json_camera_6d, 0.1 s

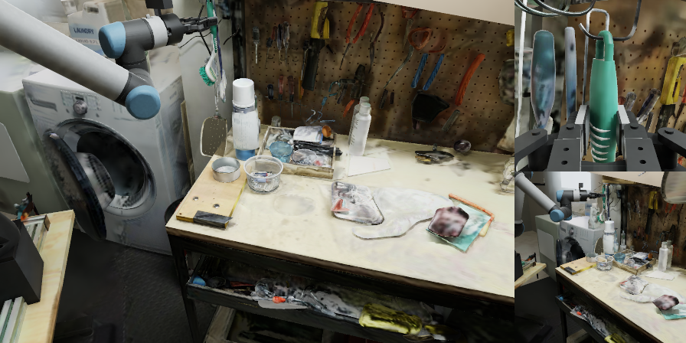R -135 -420 1005, 73 -40 55, 68 32 -66, 19. Camera 668, 0 -81 -59
{"arm": {"position": [-0.135, -0.420, 1.005], "rotation": [-0.083, -0.859, -0.506, 0.676, 0.324, -0.661], "gripper": 0.019}}

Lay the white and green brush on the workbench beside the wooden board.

{"arm": {"position": [-0.143, -0.431, 1.006], "rotation": [-0.084, -0.858, -0.507, 0.676, 0.325, -0.662], "gripper": 0.000}}
